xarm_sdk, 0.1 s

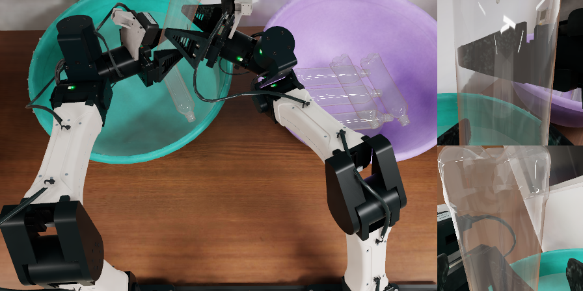R 484 110 357, 35 90 25, 89 -24 -38, 91. L 473 130 309, 54 -82 -20, -83 -55 1, 50. Camera 19 34 900, 37 1 -93, -1 -100 -2
right.set_servo_cartesian([484.5, 110.1, 357.4, -56.3, -62.9, -51.7])
right.set_gripper_position(832)
left.set_servo_cartesian([473.2, 129.7, 308.8, 176.2, -78.2, -52.6])
left.set_gripper_position(456)

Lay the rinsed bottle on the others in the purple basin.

right.set_servo_cartesian([489.6, 112.8, 358.5, -55.6, -63.0, -53.4])
right.set_gripper_position(833)
left.set_gripper_position(75)
